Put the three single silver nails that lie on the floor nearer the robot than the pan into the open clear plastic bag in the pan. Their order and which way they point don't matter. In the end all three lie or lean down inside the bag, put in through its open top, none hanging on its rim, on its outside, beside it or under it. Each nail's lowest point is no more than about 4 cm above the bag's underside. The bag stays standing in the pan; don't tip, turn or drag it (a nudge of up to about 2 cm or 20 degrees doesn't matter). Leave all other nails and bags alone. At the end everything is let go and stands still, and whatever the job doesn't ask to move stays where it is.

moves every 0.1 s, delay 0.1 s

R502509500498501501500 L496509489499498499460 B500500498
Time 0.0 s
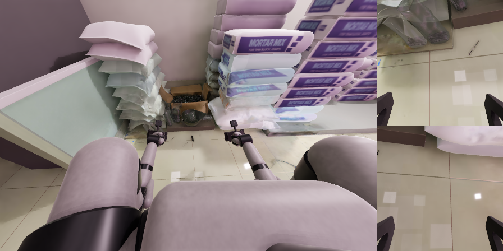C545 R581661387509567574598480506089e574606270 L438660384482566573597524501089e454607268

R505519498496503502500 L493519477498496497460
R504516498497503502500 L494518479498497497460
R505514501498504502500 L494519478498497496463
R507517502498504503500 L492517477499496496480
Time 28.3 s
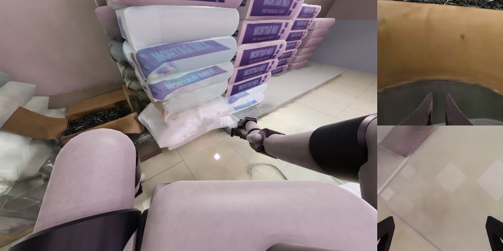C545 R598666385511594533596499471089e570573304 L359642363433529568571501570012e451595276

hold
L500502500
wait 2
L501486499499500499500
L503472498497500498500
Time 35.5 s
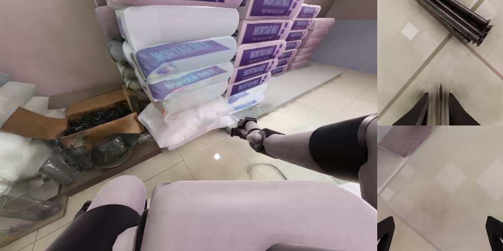C545 R594670381511594533595499470089e565577301 L393686277508597523594500467019e458609214

L500504499
L500504500e508505508
L500505501e509506509
L500500500500500500500
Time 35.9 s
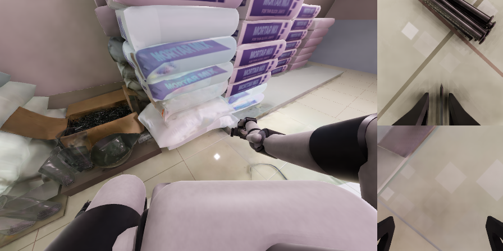C545 R594670381511594533595499470089e565577301 L392687277507597523594501467019e459610215

L500500500
hold
L501502500
L501502500
L501502500
L501502499500500500481
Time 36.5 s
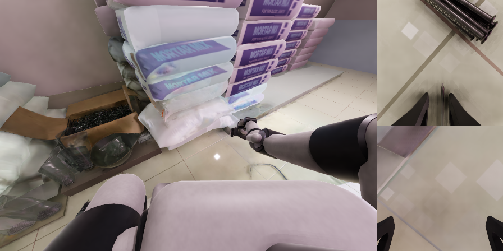C545 R594670381511594533595499470089e565577301 L392687277507597523594501467019e460610216

L500502500500500500481
L500502501500500500493
hold
Le503504502
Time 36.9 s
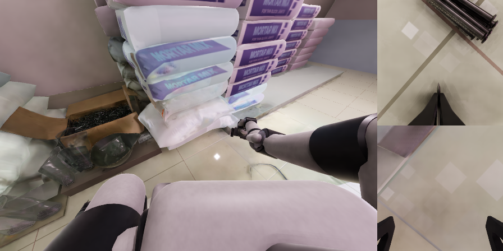C545 R594670381511594533595499470089e565577301 L392687277507597523594501467002e460610216

Le503504502
L501502500
L501502499
hold
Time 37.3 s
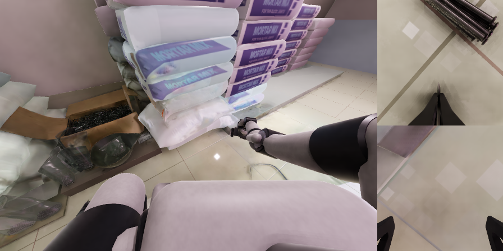C545 R594670381511594533595499470089e565577301 L392687277507597523594501467002e461610216

hold
L501502500
L501502500
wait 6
L500485498
L501468497
L500450499502497501499
L499444502503495501499
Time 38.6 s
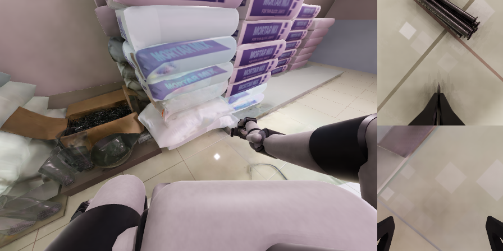C545 R594670381511594533595499470089e565577301 L393679276509597523595499467002e462610215

L496452515507490500499
L492461529510485500499
L489464538512483500499
L488462541512484501499
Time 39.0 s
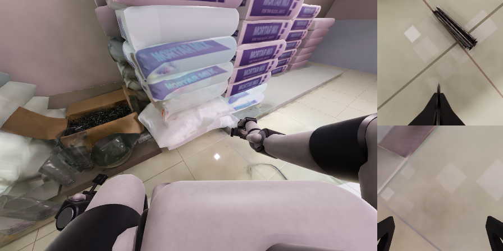C545 R594670381511594533595499470089e565577301 L391662281505595532599501484002e465611217

L485463538511483501499
L486464538511483501499
L485465542511482502499e488504528
L485467545511482502499e486502529
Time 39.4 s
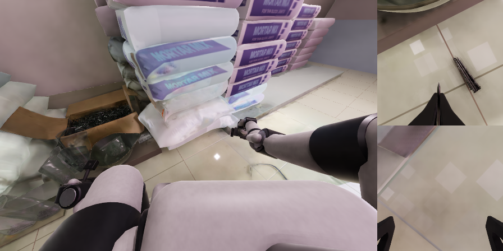C545 R598666385511594533596499471089e570573304 L390646296495589545600500510002e470609231

L487475544509485502499
L487478542508488504499
L488483539506488504499
L493492522504492502499
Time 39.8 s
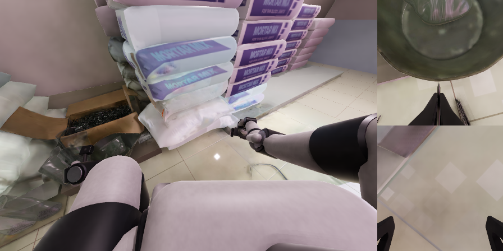C545 R598666385511594533596499471089e570573304 L386636313483583553596502529002e466610244

L493494523503493501499
L490494528503490502499
L490491538505489503499
L494491528504492503499
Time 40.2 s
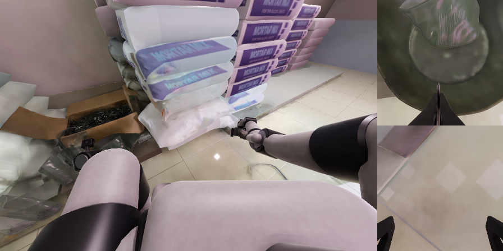C545 R598666385511594533596499471089e570573304 L382634323475580554592502540002e467608255

L494494526503492502499
L491495529503490502499
L492493536505489502499
L494491528505493502499
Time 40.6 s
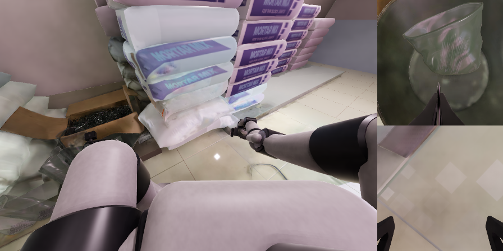C545 R598666385511594533596499471089e570573304 L379633334466577553586502551002e469605268

L495492523504494502499
L492494518503493502499
L495495520503495501499
L495493518503496502499
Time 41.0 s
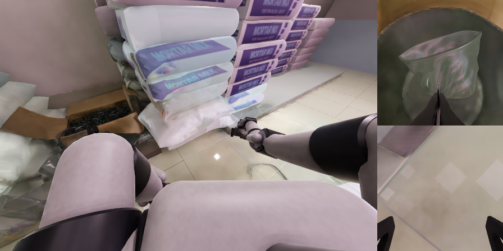C545 R594670381511594533595499470089e565577301 L373635342461575554582501558002e466604276

L494494512502496502499
L496496509502496501499
L496496508502497501499
L496496508502497501499
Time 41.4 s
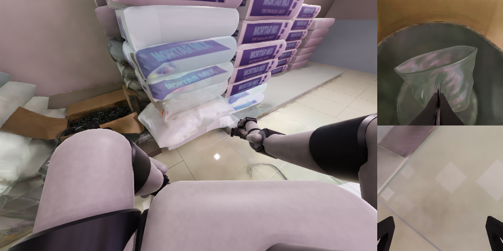C545 R594670381511594533595499470089e565577301 L372634347457573554579501561002e467601281

L496496508502497501499
L496496508501497501499
L497496505
L497496502
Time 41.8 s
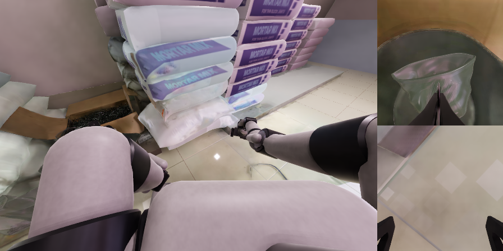C545 R594670381511594533595499470089e565577301 L372634349456572553577501563002e467599283

L497497500
L497498499
L497498499
L497498499
L497498499
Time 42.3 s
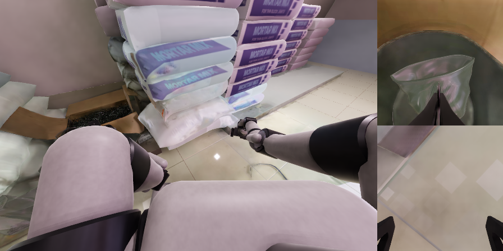C545 R594670381511594533595499470089e565577301 L372634350456572553577500564002e467599284

L498498500
hold
hold
hold
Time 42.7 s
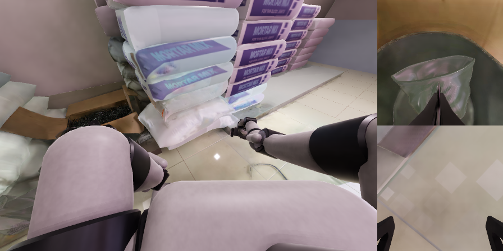C545 R594670381511594533595499470089e565577301 L371633350455572553577500564002e466598284

hold
L489500510503499503499
L478499521506499506499
L484500519505500504499
L481499517505499504499
L476502521506499505499
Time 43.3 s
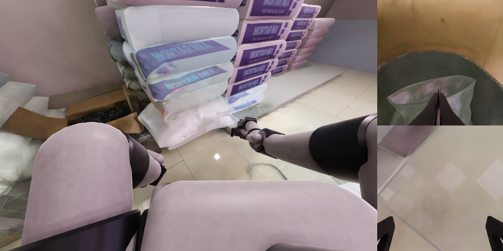C545 R594670381511594533595499470089e565577301 L366633356451566557576500565002e463595287

L482503517504500504499
L481503516504499504499
L475507520505498505499
L480506516504499504499
